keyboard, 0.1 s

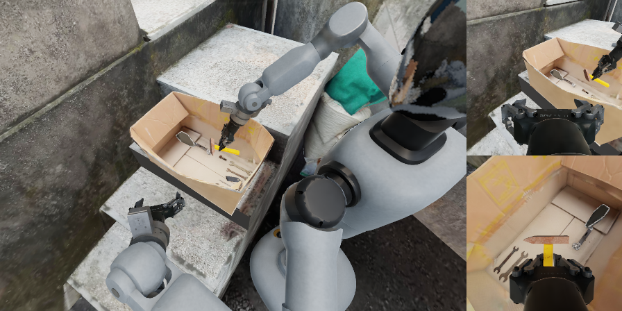R -69 797 601, -44 89 -9, -10 5 99, 20. L -229 629 294, -20 57 79, 97 3 22, 102. Camera 988, -1 82 57, 100 1 0

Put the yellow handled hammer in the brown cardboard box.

R> a2 f21 s4 e2 x20
